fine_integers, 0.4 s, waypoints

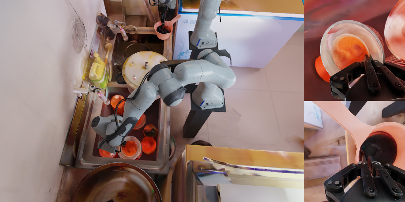R 299 -366 74, -10 22 -97, 6 98 21, 10. L 521 611 -125, -37 13 -92, 87 -30 -39, 3. Camera 314 939 1211, 2 -46 -89, -100 -7 1
29902,-36633,7428,-740,-30156,-3302,1006,52143,61085,-12492,-22754,-16229,3271,341

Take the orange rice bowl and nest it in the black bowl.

30504,-34813,17999,-711,-30174,-3313,1084,51689,59790,-219,-21843,-17532,3671,23
